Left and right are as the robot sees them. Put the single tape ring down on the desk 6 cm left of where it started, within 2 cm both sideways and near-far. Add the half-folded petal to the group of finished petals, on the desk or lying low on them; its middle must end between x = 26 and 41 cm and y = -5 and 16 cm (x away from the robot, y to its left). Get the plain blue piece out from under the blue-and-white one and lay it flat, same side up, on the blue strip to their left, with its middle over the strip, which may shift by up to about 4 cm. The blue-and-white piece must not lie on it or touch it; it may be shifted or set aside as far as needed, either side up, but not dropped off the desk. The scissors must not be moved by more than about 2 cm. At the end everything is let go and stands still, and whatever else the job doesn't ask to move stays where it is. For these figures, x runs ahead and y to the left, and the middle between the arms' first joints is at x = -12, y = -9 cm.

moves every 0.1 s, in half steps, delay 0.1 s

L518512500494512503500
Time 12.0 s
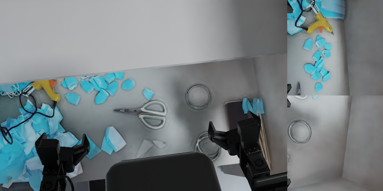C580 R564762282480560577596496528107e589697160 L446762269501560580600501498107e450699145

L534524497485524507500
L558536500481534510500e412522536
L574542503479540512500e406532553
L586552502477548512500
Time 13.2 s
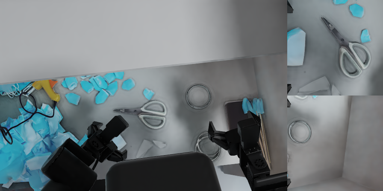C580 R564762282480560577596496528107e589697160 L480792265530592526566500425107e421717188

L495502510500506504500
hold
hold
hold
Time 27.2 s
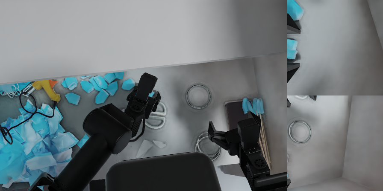C580 R564762282480560577596496528107e589697160 L507798306524579556592500461052e444726214

L502502500500500500475
L502500500500500500482
L502498500500500500494
L504498500500500500494
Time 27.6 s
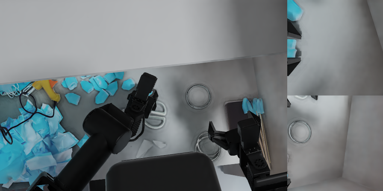C580 R564762282480560577596496528107e589697160 L507799306524579557592501461033e444726214

L502498500500500500494
L502490500500500500504
L500484500
L500470502e483496508
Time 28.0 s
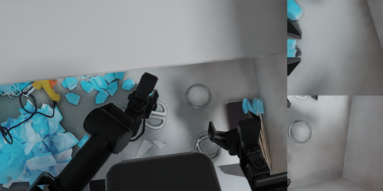C580 R564762282480560577596496528107e589697160 L508798306524579556592501460033e444726214

L498464500e479496510
L498474504
L500490504
hold
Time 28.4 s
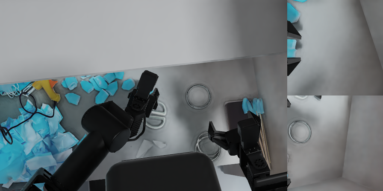C580 R564762282480560577596496528107e589697160 L508793306524579557592500461033e442725215

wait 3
L479498510
L460496522
L425494547502500500500
L406490561
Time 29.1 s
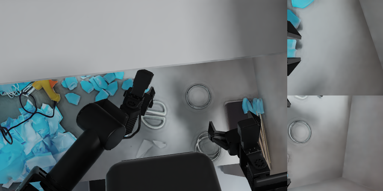C580 R564762282480560577596496528107e589697160 L503793308525579556592500460033e438724217

L382494573506498501500
L376496576506498501500
L376508572
L386510571
